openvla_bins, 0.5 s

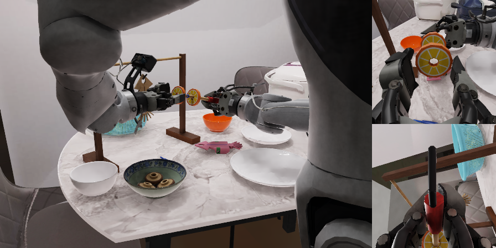R 67 -83 993, -69 -23 68, -19 97 13, 7. L -30 -80 852, 72 -22 65, 69 24 -68, 46. Camera 407, 0 -95 -32

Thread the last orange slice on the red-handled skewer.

128 128 128 128 128 128 0 144 129 145 128 128 128 75
